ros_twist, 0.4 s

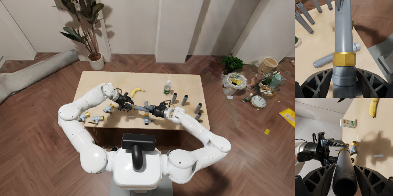R 424 -12 202, 33 89 -30, 2 -33 -94, 33. L 465 102 162, -5 -66 -75, -94 29 -19, 40. Camera -153 -35 1273, 54 1 -84, 6 -100 2

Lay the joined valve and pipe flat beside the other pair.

right_twist: {linear: {x: -0.001, y: 0.000, z: 0.001}, angular: {x: 0.15, y: 0.46, z: -0.16}}
right_gripper: {position: 0.060}
left_twist: {linear: {x: 0.000, y: -0.001, z: 0.000}, angular: {x: 0.00, y: 0.00, z: 0.00}}
left_gripper: {position: 0.022}
